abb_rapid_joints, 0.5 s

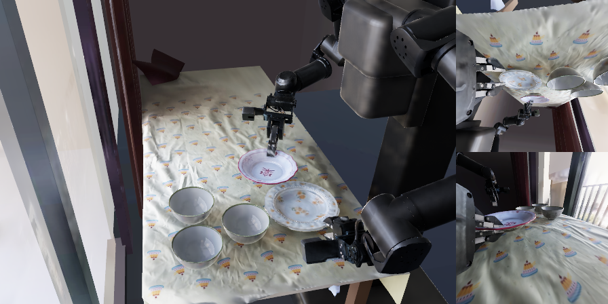R joints 26 -28 10 -111 -97 44 -12, 258 -54 82, 37 79 -48, -20 -44 -88, 6. L joints 18 69 -8 -91 75 64 -51, 222 336 106, 0 -85 -52, 0 -52 85, 26. Camera 624 1003 826, -17 -82 -55, -98 20 0
T_ROB_R: MoveAbsJ [26.0,-27.8,10.5,-111.2,-97.1,44.4,-12.1], vmax, fine, tool0;
T_ROB_R: g_MoveTo 5.9;
T_ROB_L: MoveAbsJ [18.3,68.9,-7.6,-90.9,75.4,63.5,-51.1], vmax, fine, tool0;
T_ROB_L: g_MoveTo 26.4;

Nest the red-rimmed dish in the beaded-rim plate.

T_ROB_R: MoveAbsJ [21.0,-19.8,22.5,-110.3,-89.2,46.3,-17.1], vmax, fine, tool0;
T_ROB_R: g_MoveTo 0.0;
T_ROB_L: g_MoveTo 27.6;
